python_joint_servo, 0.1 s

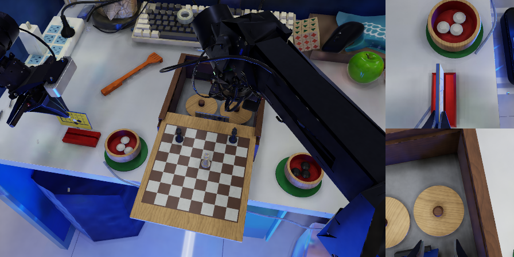R joints 32 139 138 -66 21 43, 505 -63 118, 46 -12 -88, -26 -96 0, 23. L joints 8 133 120 -83 33 105, 440 282 93, -3 -57 -82, -100 5 0, 3. Camera 75 -28 605, 57 8 -82, 13 -99 0
right.servo_j([0.565, 2.428, 2.406, -1.161, 0.370, 0.750])
right.gripper.move(0.023)
left.servo_j([0.146, 2.327, 2.101, -1.457, 0.578, 1.829])
left.gripper.move(0.003)

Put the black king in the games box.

right.servo_j([0.628, 2.213, 2.154, -1.076, 0.453, 0.787])
right.gripper.move(0.024)
left.gripper.move(0.000)
